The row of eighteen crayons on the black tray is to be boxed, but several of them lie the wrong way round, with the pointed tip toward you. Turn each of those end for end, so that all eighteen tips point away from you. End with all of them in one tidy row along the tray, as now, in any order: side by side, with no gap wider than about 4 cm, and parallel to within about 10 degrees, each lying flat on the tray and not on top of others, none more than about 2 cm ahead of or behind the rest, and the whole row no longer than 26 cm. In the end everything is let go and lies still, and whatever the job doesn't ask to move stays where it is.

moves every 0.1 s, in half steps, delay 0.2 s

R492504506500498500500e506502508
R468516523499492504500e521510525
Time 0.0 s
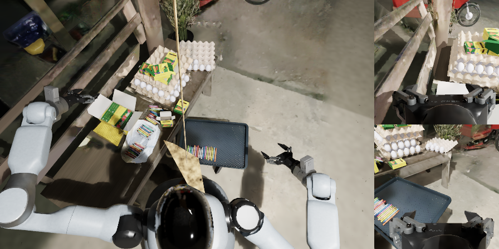C564 R602748335465558573590500543102e609708193 L369711401526558577595498470102e364663253

R432530546497484505500e543518553
R398542560494478507500e561522582
R370550566493470504500e570520607
R348556563489464502500e573514628
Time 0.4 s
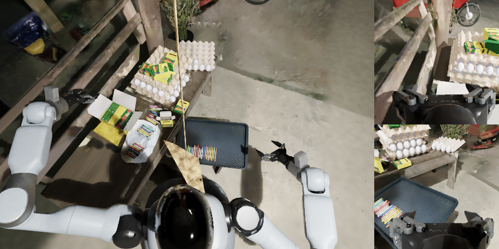C564 R591753343457559569586504551102e616710203 L369711401526558577595498470102e364663253

R342560551487462495500e571500646
R350564535487462487500e561484654
R368566519487462478500e547466653
R392566504488464473500e533452647
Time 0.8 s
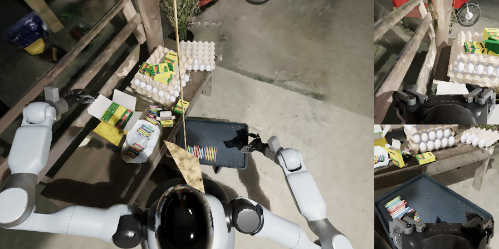C564 R562765354445566551572506570102e628709228 L369711401526558577595498470102e364663253

R427562495489470469500e520440634
R457558490491474467500e508434615
R481546492495480470500e499438590
R496536491495486476500e495452565
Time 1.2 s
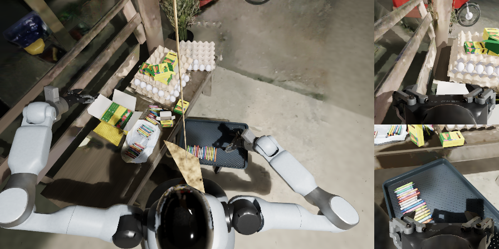C564 R547778354451580534556499583102e633700254 L369711401526558577595498470102e364663253

R500524490495492485500e495468538
R503510497499496494500e498482518
hold
hold
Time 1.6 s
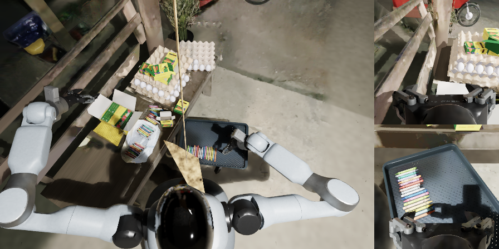C564 R547783352459586529550495586102e633693264 L369711401526558577595498470102e364663253

hold
hold
hold
hold
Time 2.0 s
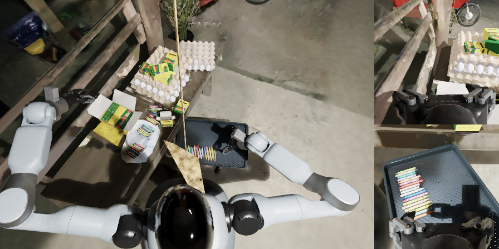C564 R547783353458586530550494587102e633691265 L369711401526558577595498470102e364663253

R498500500499500498500e498492508
R492502498497496495500e495478521
R489506495496492493500e491462539
R485512492494490490500e485444556
R485518492491488486500e473430574
R484522490490486483500e461420587
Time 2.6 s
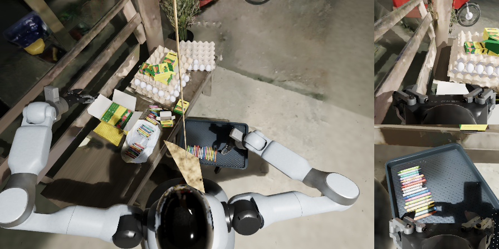C564 R544784352461588525545495589102e630684273 L369711401526558577595498470102e364663253

R482526488490486479500e447414596
R486532482489484477500e429412603
R484534480487482474500e412414605
R490536483488484473500e398420603
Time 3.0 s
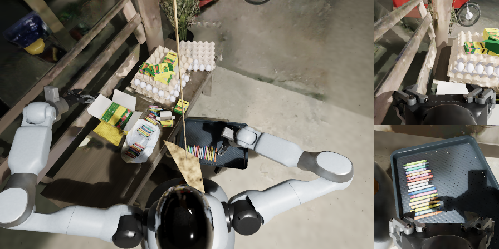C564 R540788349470594515535496594102e620669290 L369711401526558577595498470102e364663253

R491536484490486473500e385428596
R495536485492486471500e375436586
R499534487494486472500e371448577
R498530489496488474500e372458565
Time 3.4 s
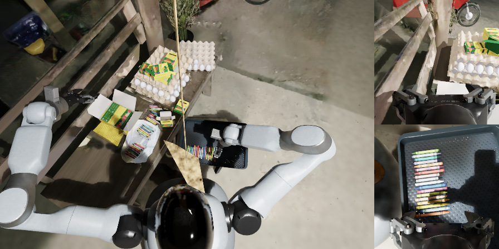C564 R537794346487599506525497597102e599654308 L369711401526558577595498470102e364663253

R500528492497490477500e379470552
R501524494499490479500e390480540
R501520496500492482500e409488530
R502514499501494486500e432494519
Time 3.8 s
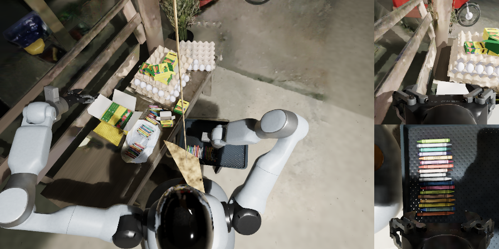C564 R537799344502600504517496598102e577647319 L369711401526558577595498470102e364663253

R500510498500496492500e458498511
R502506499e483500504
hold
hold
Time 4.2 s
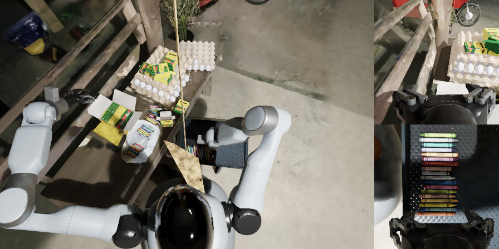C564 R537801344509600504514495599102e566645323 L369711401526558577595498470102e364663253

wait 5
R502508500
R504516499
R505522497
R505522497e475508511
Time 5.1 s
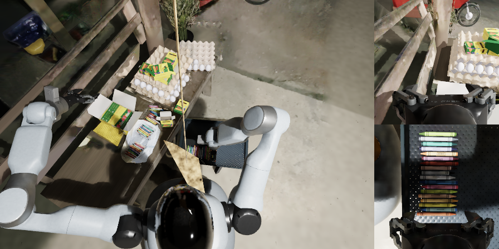C564 R537802344509600504514495599102e565646323 L369711401526558577595498470102e364663253

R504522499e473508512
R508522502
R504514499
R502506499
